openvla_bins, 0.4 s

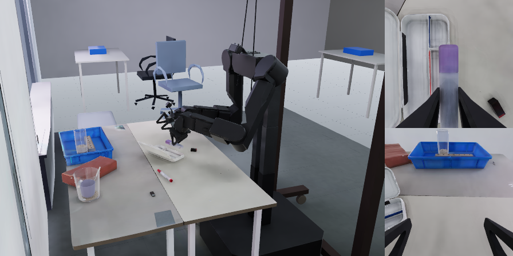R -182 -18 2093, -88 45 -18, -36 -34 87, 99. L -89 78 1918, -32 74 59, 67 -26 69, 24. Camera 797, 0 -94 -34

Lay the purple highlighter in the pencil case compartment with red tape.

128 128 128 128 128 128 252 129 127 130 128 129 128 35
